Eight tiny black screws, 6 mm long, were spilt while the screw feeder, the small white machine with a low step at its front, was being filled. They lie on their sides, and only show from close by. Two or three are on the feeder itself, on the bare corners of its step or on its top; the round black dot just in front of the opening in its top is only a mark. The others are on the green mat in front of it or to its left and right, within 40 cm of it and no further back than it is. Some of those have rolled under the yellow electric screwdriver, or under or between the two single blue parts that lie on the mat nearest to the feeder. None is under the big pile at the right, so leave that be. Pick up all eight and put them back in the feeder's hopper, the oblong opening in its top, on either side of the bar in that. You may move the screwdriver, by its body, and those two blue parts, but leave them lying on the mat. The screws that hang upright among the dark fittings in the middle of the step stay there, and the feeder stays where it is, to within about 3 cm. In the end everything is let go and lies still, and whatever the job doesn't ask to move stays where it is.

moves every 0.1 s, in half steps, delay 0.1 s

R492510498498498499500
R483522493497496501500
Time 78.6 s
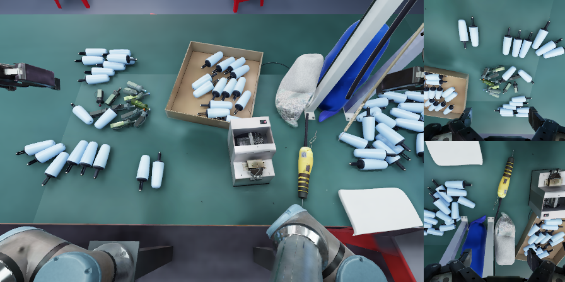C564 R594586324499589546400499500088 L407585326502588548400502501087

R464546486494488499486
R446568478491480499486
R423598469485468498471
R406620462479456497471
R395636458473446494467
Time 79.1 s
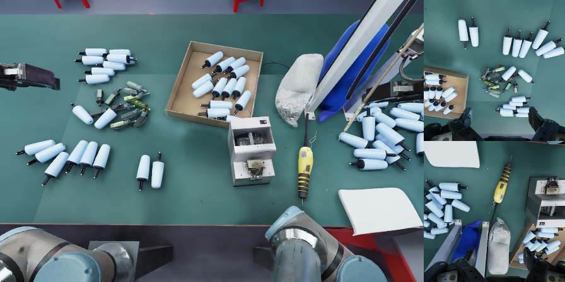C564 R587596321495591542400499490074 L407585326502588548400502501087

R390642455470440492471
R389646452469434489468
R389646452468430488472
R389648452468428484464
R389646452469428482468
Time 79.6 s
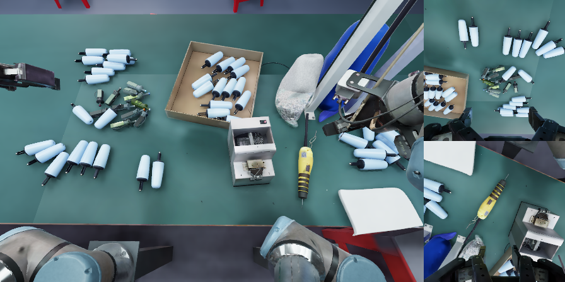C564 R572615315489596526407500462040 L407585326502588548400502501087

R387648451470430480478
R387648451473430479482
R391644453477438480494
R397638454479444481500
R410620459484454484500
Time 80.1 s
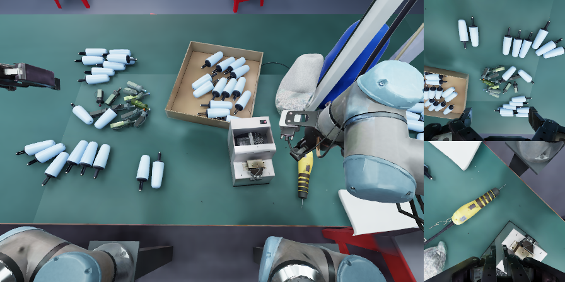C564 R553639307493600506429500430013 L407585326502588548400502501087

R421604465487464486500
R439582474493474489500
R452564479495482493500
R469542486497488494500
R482526492498494496500
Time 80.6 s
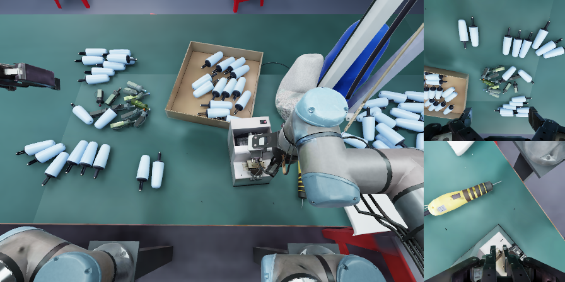C564 R543653303499600500441500419013 L407585326502588548400502501087

R491514495
R497506498
hold
hold
hold
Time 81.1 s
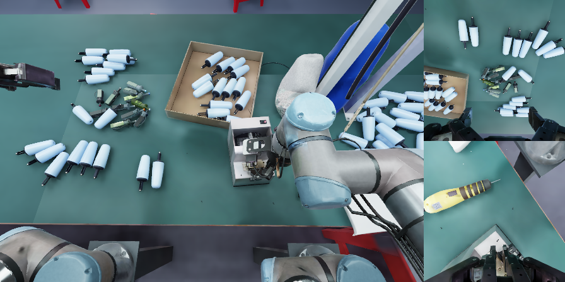C564 R542655302500600499442500418013 L407585326502588548400502501087

hold
R504502498
R510502494
R515512490502502501500
R521518487502504501500
R519528488
R514536492502506501500
R509538496
R505538499500506500500
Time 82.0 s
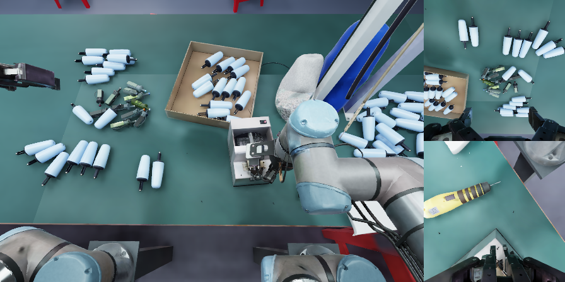C564 R544658301500600500441500419013 L407585326502588548400502501087

R503532499
R501524498500506500500
R501516498
R501510498500500500500
R500506500
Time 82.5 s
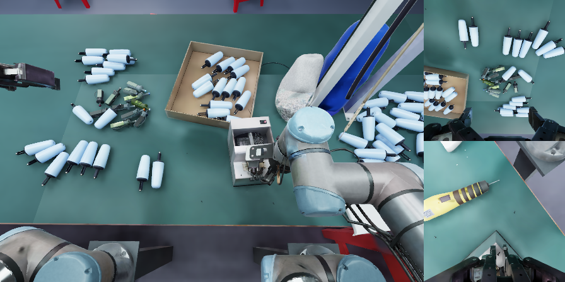C564 R545662300500600500439500421013 L407585326502588548400502501087

hold
R500502500500496500500
hold
R500500500500494500487
R500500500500494500487
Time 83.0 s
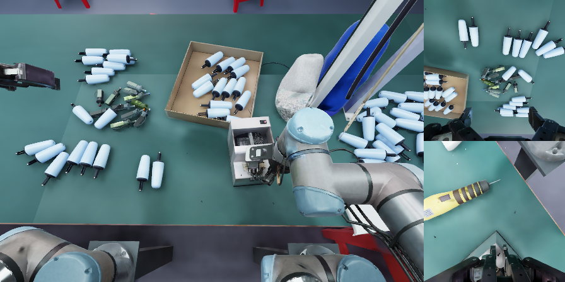C564 R545663301500600500440500420013 L407585326502588548400502501087

R500500500500494500487
hold
R500492500
R500482500500498500500
R500462500500492500500
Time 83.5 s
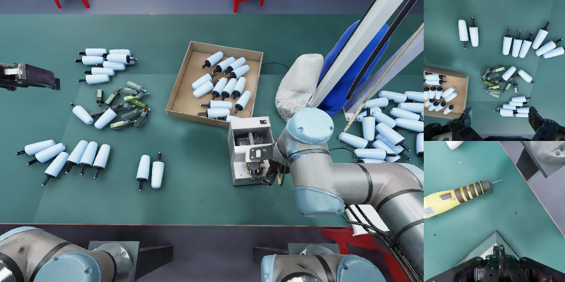C564 R545663300500600500442500418004 L407585326502588548400502501087

R501444503500486500497
R499434506500482500497
R498430508500480500497
R498440508500484500497
R498450508500488500497
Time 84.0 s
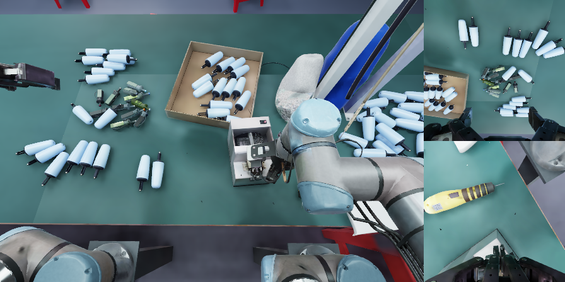C564 R544654301500600500449500414004 L407585326502588548400502501087

R499466506500492500497
R500478504
R501488503
R499492502
R500496500
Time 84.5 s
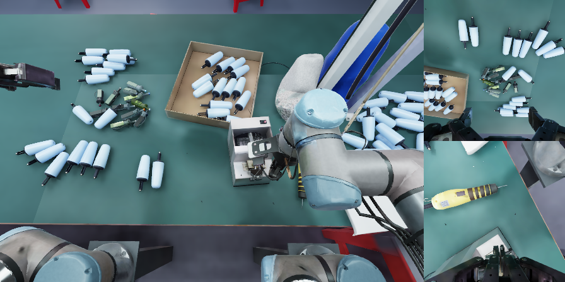C564 R544651302500600500452500412004 L407585326502588548400502501087

hold
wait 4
R499488502
R500478504500496500497
R495458525500486500497
R488444544500476500497
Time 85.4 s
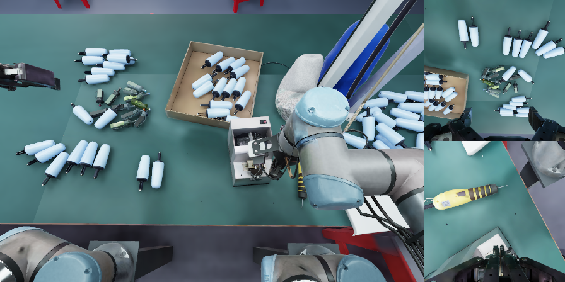C564 R544649302500600500453500412004 L407585326502588548400502501087

R479446580500460500497
R471454610500446500497
R467474624500442500497
R466494631500442500497
R471518613500452500497
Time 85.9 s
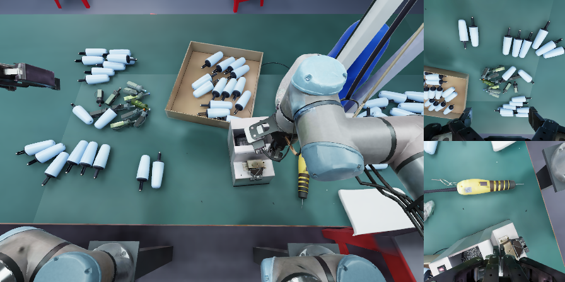C564 R541642316500600500474500403004 L407585326502588548400502501087

R476538593500462500497
R484560563500474500497
R489574540500484500497
R494570522500490500497
R497564510
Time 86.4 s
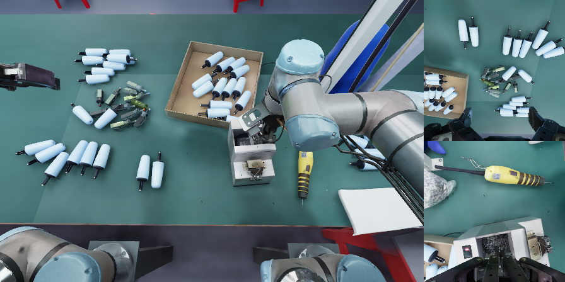C564 R538649327500600500490500400004 L407585326502588548400502501087

R498546503
R500530500
R500518500
R500510500
R500506500
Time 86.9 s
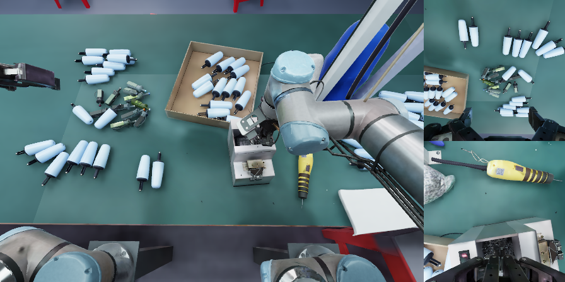C564 R538654327500600500491500400004 L407585326502588548400502501087

R500504500
hold
hold
hold
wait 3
R500498500500500500514
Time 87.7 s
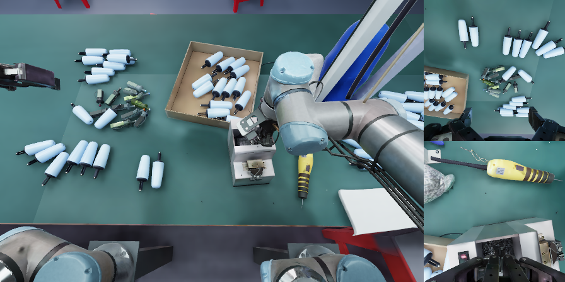C564 R538654327500600500492500400004 L407585326502588548400502501087

R500498500
R500484500
R500470500
R503446499500500500495
R506428501500498500490
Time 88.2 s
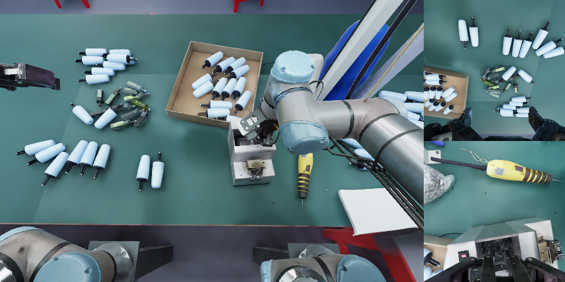C564 R538653327500600500492500400018 L407585326502588548400502501087

R535430507500494500500
R564440514500492500500
R610474522500484500504
R645506529500480500506
R656552530500474500506
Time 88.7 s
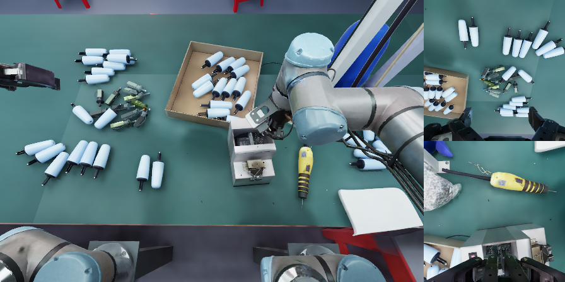C564 R544645329500600499495499400007 L407585326502588548400502501087

R655592528500470500506
R621624522500470500500
R589646514500472500500
R553644508500478500500
R530636504500482500500
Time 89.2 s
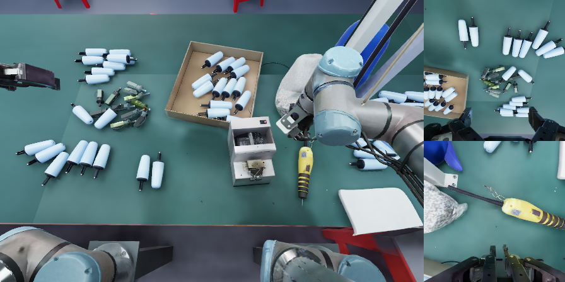C564 R564658333500600499510499400014 L407585326502588548400502501087

R515610502500488500500
R507586500500492500500
R503556499
R503534499
R501518498
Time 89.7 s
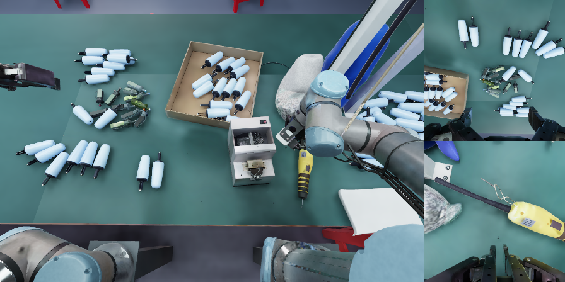C564 R567674333500600499517499401014 L407585326502588548400502501087

R501508498
R501504498
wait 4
R503500502
R508500502
R511508504500502500500
R516516505
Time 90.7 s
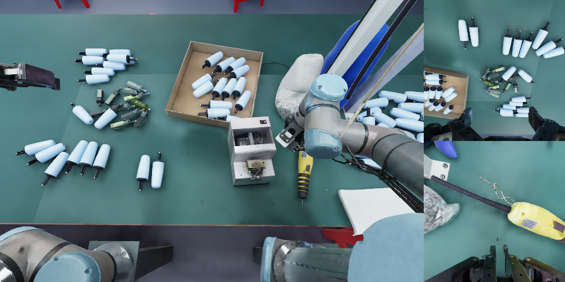C564 R567676333500600499517499401014 L407585326502588548400502501087

R516528505502504501500
R514536504
R510542503500504500500
R506544501
R502542501500504500500
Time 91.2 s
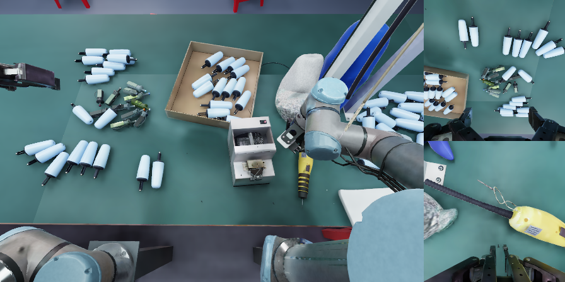C564 R570680334500600500515500401014 L407585326502588548400502501087

R500540500
R500530500500506500500
R500524500
R500514500
R500508500500500500500
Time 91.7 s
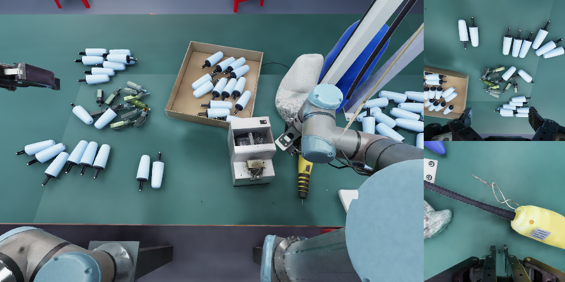C564 R570685334500600500513500401014 L407585326502588548400502501087

R500504500
hold
R500502500500496500500
hold
R500500500500494500486
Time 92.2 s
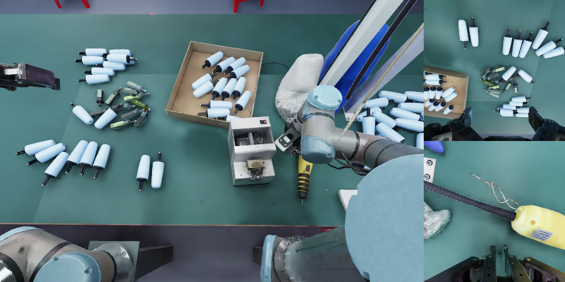C564 R570686334500600500513500401014 L407585326502588548400502501087

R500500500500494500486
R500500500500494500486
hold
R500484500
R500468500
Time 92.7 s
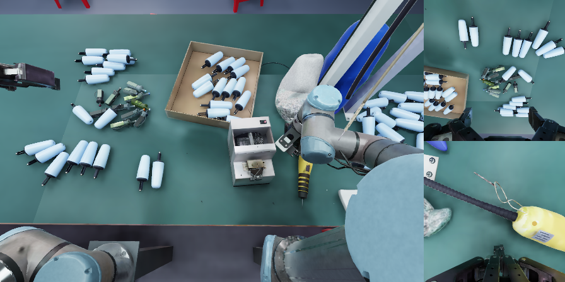C564 R570686334500600500516500401002 L407585326502588548400502501087

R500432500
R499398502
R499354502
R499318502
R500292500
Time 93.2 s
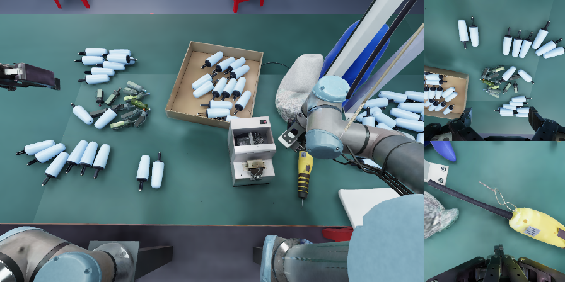C564 R570673334500600499517499401000 L407585326502588548400502501087

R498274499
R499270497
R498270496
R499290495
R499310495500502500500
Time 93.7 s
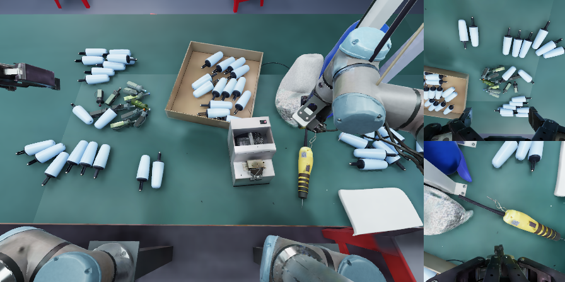C564 R570640334500600500517500401000 L407585326502588548400502501087

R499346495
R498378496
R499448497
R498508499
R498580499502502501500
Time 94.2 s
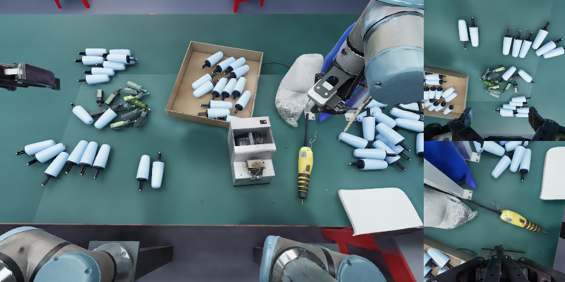C564 R570622334500600499516499401000 L407585326502588548400502501087

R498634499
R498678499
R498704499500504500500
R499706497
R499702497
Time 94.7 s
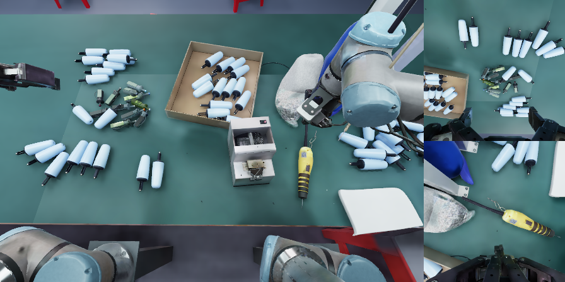C564 R570645334500600500516500401000 L407585326502588548400502501087

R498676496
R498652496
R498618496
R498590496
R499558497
